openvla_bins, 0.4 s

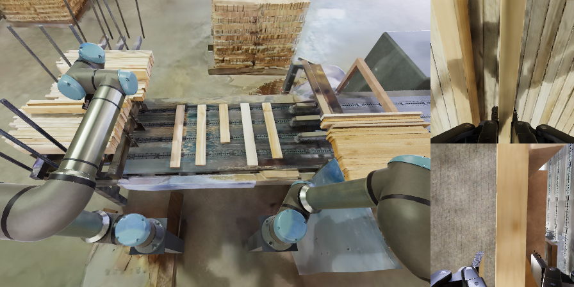R 765 192 722, -2 -85 53, 3 53 85, 57. L -560 -157 866, -50 47 73, 2 85 -53, 13. Camera 1041, -2 -53 -85

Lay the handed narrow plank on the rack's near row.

128 122 131 128 128 128 48 128 129 130 128 128 128 76
